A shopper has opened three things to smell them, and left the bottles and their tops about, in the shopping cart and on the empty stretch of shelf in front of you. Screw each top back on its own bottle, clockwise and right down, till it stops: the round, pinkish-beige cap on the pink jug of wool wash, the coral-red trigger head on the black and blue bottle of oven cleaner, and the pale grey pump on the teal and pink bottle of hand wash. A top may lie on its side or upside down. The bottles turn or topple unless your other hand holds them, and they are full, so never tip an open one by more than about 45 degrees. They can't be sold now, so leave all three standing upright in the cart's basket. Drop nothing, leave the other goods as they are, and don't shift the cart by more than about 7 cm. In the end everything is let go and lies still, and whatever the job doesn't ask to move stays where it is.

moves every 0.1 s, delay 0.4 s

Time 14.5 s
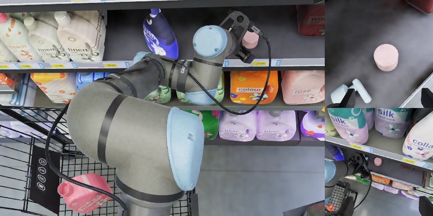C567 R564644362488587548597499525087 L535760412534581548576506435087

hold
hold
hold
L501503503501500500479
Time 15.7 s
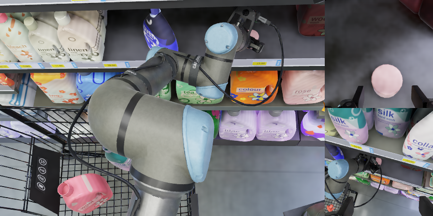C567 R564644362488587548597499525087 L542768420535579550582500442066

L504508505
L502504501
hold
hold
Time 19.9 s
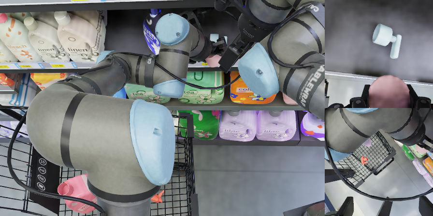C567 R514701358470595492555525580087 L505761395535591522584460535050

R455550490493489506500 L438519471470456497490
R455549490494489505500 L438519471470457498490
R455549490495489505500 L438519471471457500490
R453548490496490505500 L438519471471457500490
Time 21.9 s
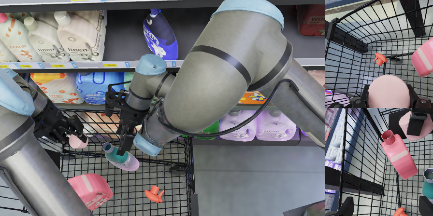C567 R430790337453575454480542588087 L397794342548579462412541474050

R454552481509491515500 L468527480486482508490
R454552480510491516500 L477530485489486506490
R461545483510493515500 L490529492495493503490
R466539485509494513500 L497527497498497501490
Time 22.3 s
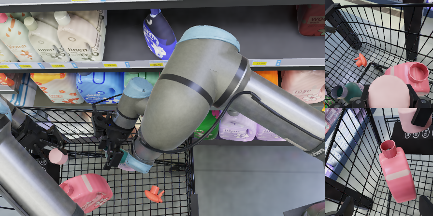C567 R413808331446570453463530588087 L380802332552575459424518438050

R479525490507497508500 L502519500
R486517493504497505500 L502513500
R496507497 L501504500
R498504498
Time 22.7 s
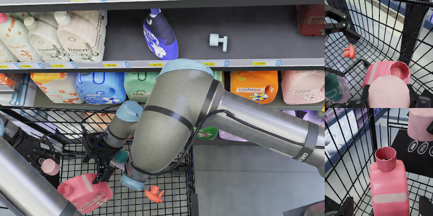C567 R398825324437564456451511586087 L375812328552574458431508428050

hold
hold
hold
hold
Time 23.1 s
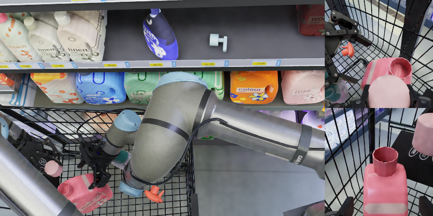C567 R395829323436563457448506585087 L375815328553574458431508428050

R500501499
R499502499
R498502499
R498502500
R498502500
R498503500
R498502499
R498502499
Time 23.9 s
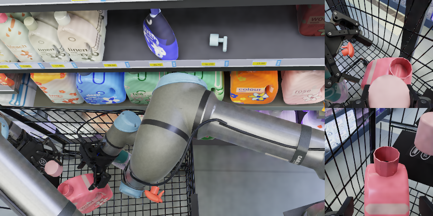C567 R394829322436563457448506585087 L375815328553574458431508428050

R498502499
R498503500
R498503500
R498503500
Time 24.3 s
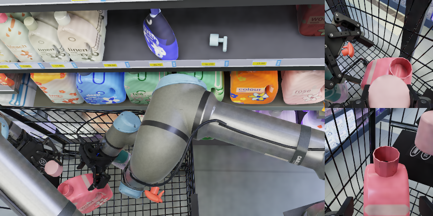C567 R394830322436563457448506585087 L375815328553574458431508428050

R498502500
R498502499
R498502499501501500500
R498503499
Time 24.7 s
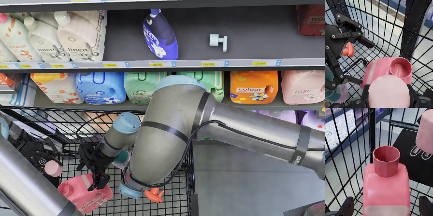C567 R393831322436563457448506585087 L375815328553574458431508428050

R498502500
R498503500
R498502500
R498503499
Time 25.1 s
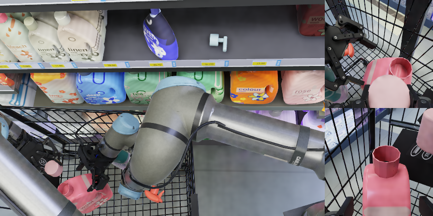C567 R392832321435563458449505586087 L375815328553574458431508428050

R498502499
R498502499
R498502500
R498503500
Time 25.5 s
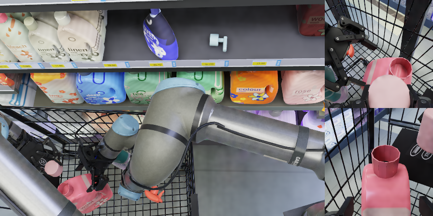C567 R392832321435563458449505586087 L375815328553574458431508428050

R498503500
R498502499
R498502499
R498502499
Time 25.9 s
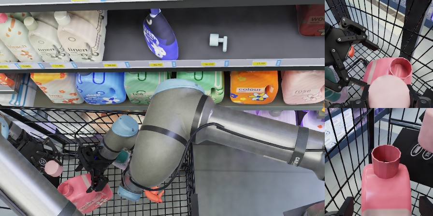C567 R391833321435563458449505586087 L375815328553574458431508428050

R498503500
R498503500
R498503500
R498502499
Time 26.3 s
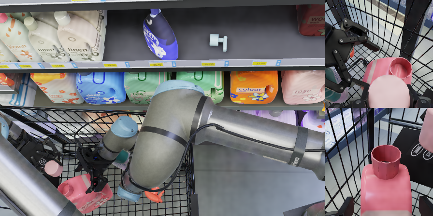C567 R391834320435563458449505586087 L375815328553574458431508428050

R498502499
R498502499
R499503500
R499503500
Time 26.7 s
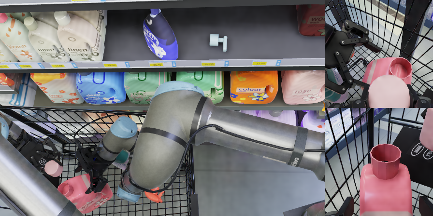C567 R390835320435563458449505586087 L375815328553574458431508428050

R498503500
R498502499
R498502499
R499502499
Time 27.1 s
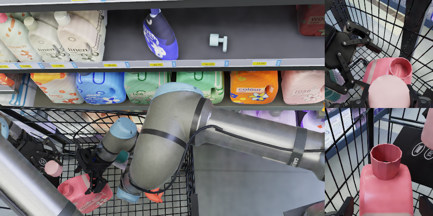C567 R390835320435563458449505586087 L375815328553574458431508428050

R498503500
R498503500
R498503500
R499502499
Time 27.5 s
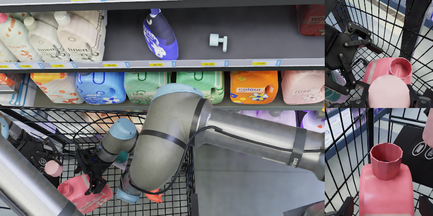C567 R389836319435563458449505586087 L375815328553574458431508428050

R498502499
R498502499
R498503500
R499503499
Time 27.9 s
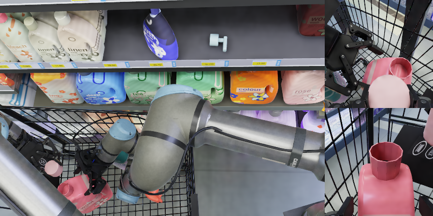C567 R389837319435563458449505586087 L375815328553574458431508428050

R498503499
R498502499
R498502500
R499502500
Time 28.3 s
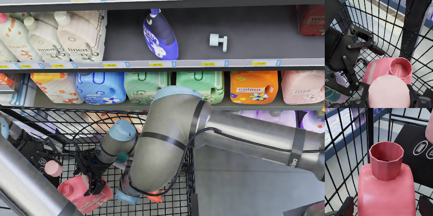C567 R388838319435563458449505586087 L375815328553574458431508428050

R498503500
R498503499
R498503499
R499502499
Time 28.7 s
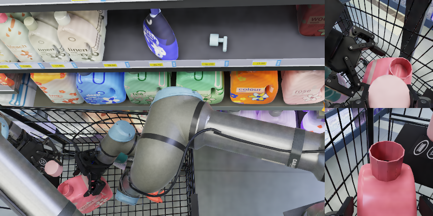C567 R388838318435563458449505586087 L375815328553574458431508428050

R498502500
R498502500
R498503499
R498503499
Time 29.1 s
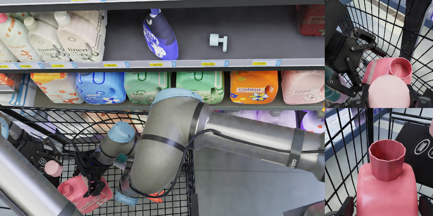C567 R387839318435563458449505586087 L375815328553574458431508428050

R498503499
R498502500
R499502500
R499502500
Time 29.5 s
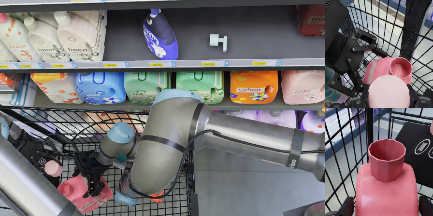C567 R387840317435563458449505586087 L375815328553574458431508428050

R498503499
R498503499
R498503499
R499502500
